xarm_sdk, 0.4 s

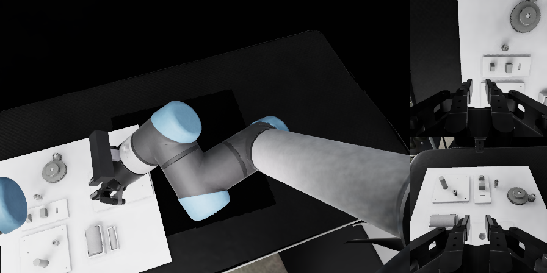R 417 162 132, 5 70 -71, 100 -6 0, 23. L 434 394 121, -1 0 -100, -2 -100 0, 21. Camera 159 -1 775, 42 -14 -90, -32 -95 0
right.set_servo_cartesian([416.8, 161.8, 132.0, 179.7, -44.7, 86.7])
right.set_gripper_position(234)
left.set_servo_cartesian([434.2, 393.7, 120.7, 180.0, 0.5, -1.3])
left.set_gripper_position(209)

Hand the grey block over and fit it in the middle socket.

right.set_gripper_position(239)
left.set_servo_cartesian([435.1, 394.6, 123.0, 180.0, 0.4, -1.4])
